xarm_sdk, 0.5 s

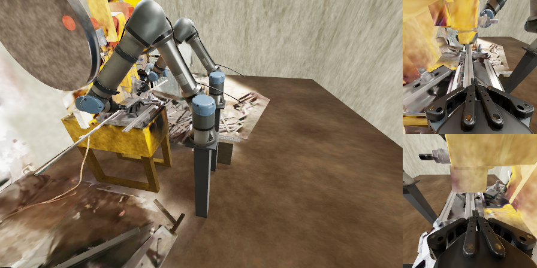R 590 -112 83, -2 88 -47, 100 2 1, 2. L 558 121 79, 3 -89 -46, -100 -3 -1, 2. Camera -141 956 527, 17 -81 -57, -98 -21 0
right.set_servo_cartesian([589.9, -112.1, 82.7, 179.2, -62.1, 92.1])
right.set_gripper_position(18)
left.set_servo_cartesian([558.4, 120.6, 79.0, -179.3, -62.7, -89.1])
left.set_gripper_position(24)

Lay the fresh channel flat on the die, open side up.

right.set_servo_cartesian([592.6, -110.4, 79.3, 179.4, -62.0, 91.8])
right.set_gripper_position(3)
left.set_servo_cartesian([562.4, 121.9, 76.1, -179.3, -62.7, -89.2])
left.set_gripper_position(0)
